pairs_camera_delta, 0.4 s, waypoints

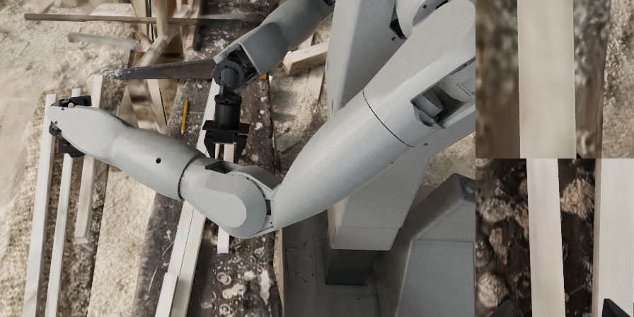R -30 11 1237, -6 94 33, -100 -8 5, 47. L -355 -23 1306, -1 27 96, 100 -9 4, 24. Camera 1024, 0 -64 -77

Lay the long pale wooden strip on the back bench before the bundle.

R: position x=+3 y=+13 z=-4 rotation rx=+0.8 ry=-0.9 rz=-2.7 grip=+2 | L: position x=-3 y=-5 z=-3 rotation rx=+0.3 ry=-0.5 rz=+0.5 grip=-24
